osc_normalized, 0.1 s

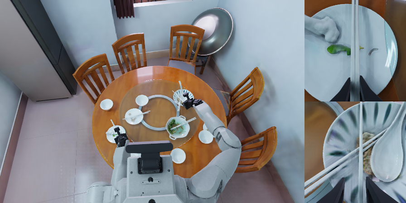R 781 -342 116, 56 36 -75, 53 -85 -1, 29. L 514 242 41, 55 28 -79, 45 -90 -1, 11. Camera -82 3 1459, 56 -3 -83, -6 -100 0

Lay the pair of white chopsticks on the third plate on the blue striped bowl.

[-0.001, -0.001, 0.016, -0.002, -0.001, 0.008, 0.10, 0.005, -0.004, 0.042, 0.007, -0.008, -0.016, 1.00]
